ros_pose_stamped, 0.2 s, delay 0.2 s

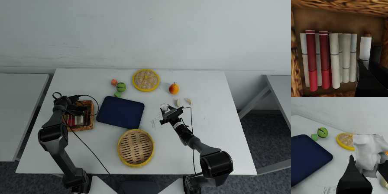R 377 -156 182, 87 43 -23, 47 -87 15, 42. L 394 380 57, 18 -13 -98, 17 -97 16, 14. Camera -103 -31 1045, 54 -1 -84, 1 -100 2
right_pose: {position: {x: 0.3766, y: -0.1556, z: 0.1818}, orientation: {x: -0.749, y: -0.239, z: -0.612, w: 0.093}}
right_gripper: {position: 0.0424}
left_pose: {position: {x: 0.3936, y: 0.3797, z: 0.0567}, orientation: {x: 0.990, y: 0.091, z: 0.082, w: 0.073}}
left_gripper: {position: 0.0139}

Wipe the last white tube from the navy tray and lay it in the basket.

right_pose: {position: {x: 0.3768, y: -0.1559, z: 0.1819}, orientation: {x: -0.749, y: -0.239, z: -0.612, w: 0.093}}
right_gripper: {position: 0.0381}
left_pose: {position: {x: 0.3974, y: 0.3784, z: 0.0420}, orientation: {x: 0.989, y: 0.089, z: 0.090, w: 0.072}}
left_gripper: {position: 0.0000}
